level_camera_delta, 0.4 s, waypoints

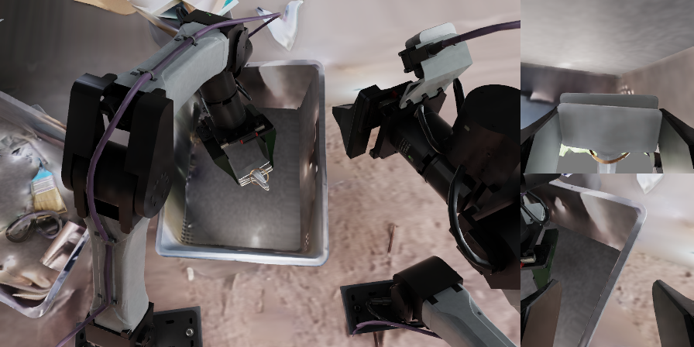R 135 436 277, -42 26 87, 91 8 42, 63. L -16 628 263, 24 89 -38, 88 -3 47, 63. Camera 720, 0 93 37, 100 0 0

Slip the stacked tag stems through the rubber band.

R500500500500500500501 L499515512515498507460
